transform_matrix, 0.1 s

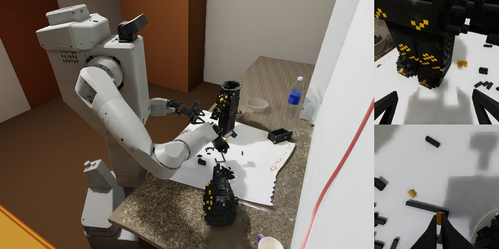R 573 -8 73, 42 26 -87, 45 -89 -5, 5. L 441 253 122, 92 2 -38, 2 -100 -2, 89. Camera 450 -1053 964, -7 82 -56, 100 9 0
right matrix: 0.788 0.452 0.419 0.573 0.374 -0.891 0.258 -0.008 0.490 -0.047 -0.871 0.073; gripper: 0.005
left matrix: 0.381 0.016 0.925 0.441 -0.009 -1.000 0.021 0.253 0.925 -0.017 -0.380 0.122; gripper: 0.089

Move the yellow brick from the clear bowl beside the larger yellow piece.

right matrix: 0.724 0.551 0.416 0.576 0.453 -0.834 0.315 0.028 0.521 -0.040 -0.853 0.066; gripper: 0.000
left matrix: 0.382 0.016 0.924 0.441 -0.009 -1.000 0.021 0.256 0.924 -0.016 -0.382 0.122
